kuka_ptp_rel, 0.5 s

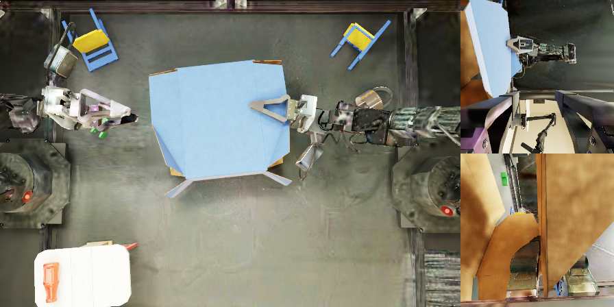R joints -32 16 55 -27 -74 -81, 155 -49 142, 11 99 0, 0 0 100, 2. L joints 60 -22 70 66 -70 -129, 119 177 235, 2 -100 -1, 0 -1 100, 44. Camera -11 -10 848, 10 1 -99, 1 -100 -1

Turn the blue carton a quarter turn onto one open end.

R: PTP_REL {A1 0.00, A2 -0.03, A3 0.00, A4 -0.02, A5 0.07, A6 0.07}
R: GRIP(0.0)
L: PTP_REL {A1 -0.17, A2 22.70, A3 1.29, A4 -5.94, A5 -10.91, A6 22.39}
L: GRIP(45.0)
